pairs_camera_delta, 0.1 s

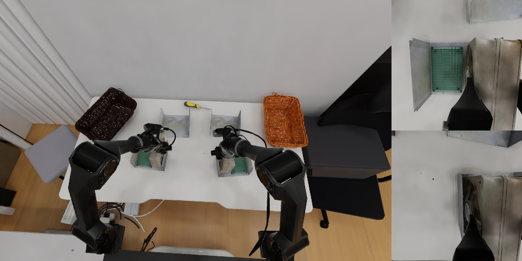R 142 107 949, 8 28 96, 99 -11 -5, 52. L -178 82 972, -4 20 98, 99 13 2, 47. Camera 1021, 0 -46 -89

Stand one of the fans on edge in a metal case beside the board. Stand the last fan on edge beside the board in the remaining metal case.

R: position x=+2 y=+7 z=+12 rotation rx=-0.7 ry=+0.1 rz=-0.2 grip=-40 | L: position x=+1 y=+3 z=+7 rotation rx=+0.6 ry=-0.3 rz=-0.3 grip=-44
